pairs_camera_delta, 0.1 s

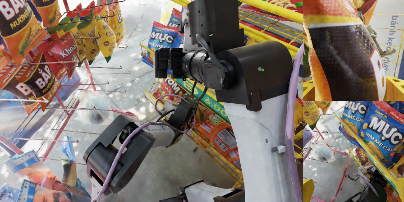R 76 -95 447, -14 -25 96, 99 -4 13, 94. L 164 39 771, 42 -30 86, 24 -87 -42, 65. Camera 1272, 1 -64 -77

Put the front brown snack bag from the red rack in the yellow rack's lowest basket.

R: position x=+0 y=+0 z=+0 rotation rx=+0.0 ry=-0.1 rz=+0.0 | L: position x=+1 y=+0 z=+1 rotation rx=+0.1 ry=+0.0 rz=-0.4 grip=-3
